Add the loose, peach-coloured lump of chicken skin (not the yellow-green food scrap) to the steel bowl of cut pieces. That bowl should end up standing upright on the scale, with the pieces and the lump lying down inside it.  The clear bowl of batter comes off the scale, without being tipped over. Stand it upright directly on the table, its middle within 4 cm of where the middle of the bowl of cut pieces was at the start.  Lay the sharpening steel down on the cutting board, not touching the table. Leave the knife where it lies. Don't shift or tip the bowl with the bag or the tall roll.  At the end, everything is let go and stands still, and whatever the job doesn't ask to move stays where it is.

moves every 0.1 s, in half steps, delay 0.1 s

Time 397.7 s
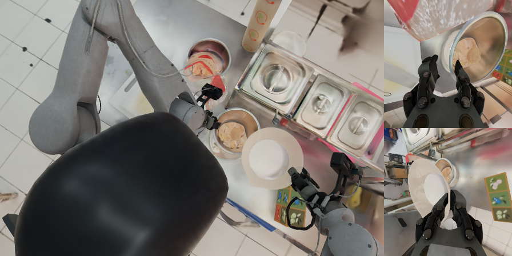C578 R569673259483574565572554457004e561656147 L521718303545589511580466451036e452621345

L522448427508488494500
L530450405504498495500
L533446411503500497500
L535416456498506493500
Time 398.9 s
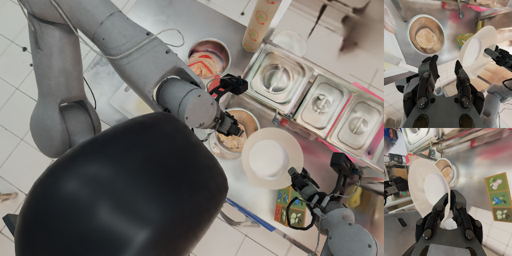C578 R569673259483574565572554457004e561656147 L533666283556582492566449444036e437597338

L528502476e524464465
L513510488e510470472
L505500504
L503494503
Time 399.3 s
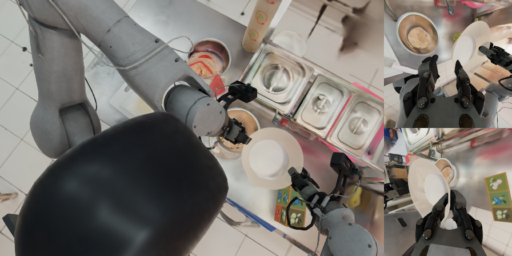C578 R569673259483574565572554457004e561656147 L536667280557582491565449443036e441592334

L503494500
L503496500
L503496500
L503496500
L502496501
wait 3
L513492500500502494500
L524484502499502492500
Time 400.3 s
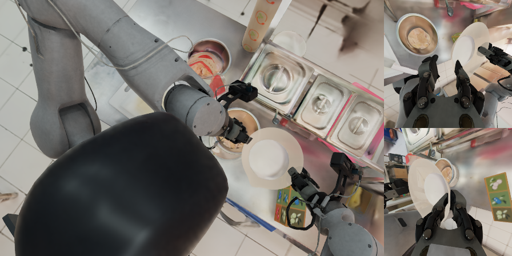C578 R569673259483574565572554457004e561656147 L537665280559580492563448443036e441592333

L528512492e521484478
L528542482500500497500e542486472
L519550484
L513540488
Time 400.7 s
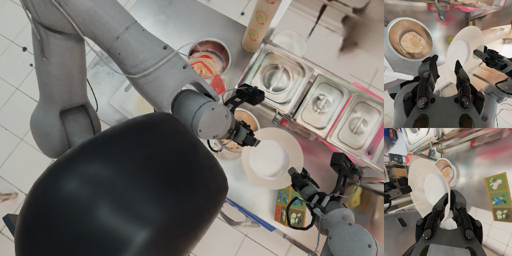C578 R569673259483574565572554457004e561656147 L543670278562578491561445443036e446591330

L506522492500500503463
L501510498499500502463
L500504500499500502477
hold
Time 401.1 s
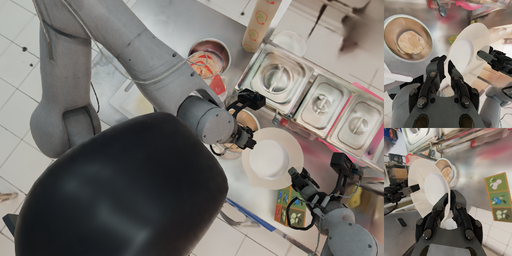C578 R569673259483574565572554457004e561656147 L544672277561579491562446443003e449591330

hold
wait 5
R499500502500502500533
R499500502500502500533
R500502500500500500524
